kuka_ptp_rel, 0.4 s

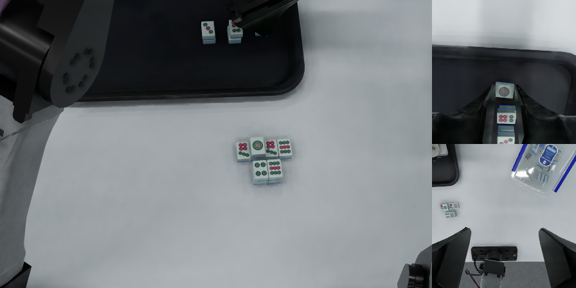R joints -11 85 111 -88 -5 -9, 271 -275 314, 49 0 -87, -1 -100 0, 87. L joints -32 128 100 -39 26 47, 398 -76 34, 7 -55 -83, -99 -10 -2, 24. Camera -114 -1 717, 43 -1 -90, 0 -100 1

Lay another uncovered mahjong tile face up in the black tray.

L: PTP_REL {A1 0.08, A2 -0.20, A3 -0.47, A4 0.46, A5 0.19, A6 0.14}
L: GRIP(13.4)
